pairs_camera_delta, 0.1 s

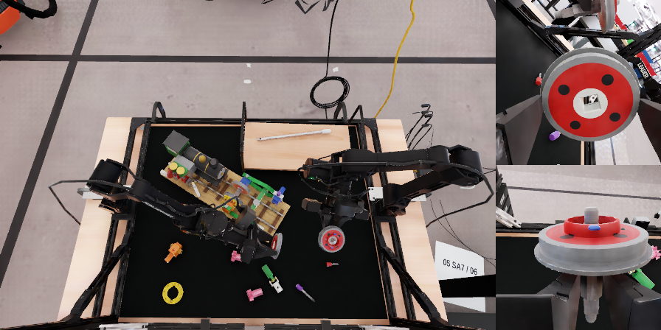R 231 195 841, -18 98 7, -98 -17 -9, 16. L 69 227 852, 96 28 8, -1 29 -96, 68. Camera 1043, -1 -41 -91

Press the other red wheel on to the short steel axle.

R: position x=+0 y=+1 z=-1 rotation rx=+0.5 ry=-3.7 rz=+0.0 grip=-16 | L: position x=+13 y=-8 z=-2 rotation rx=+0.5 ry=+3.7 rz=-0.2 grip=-12
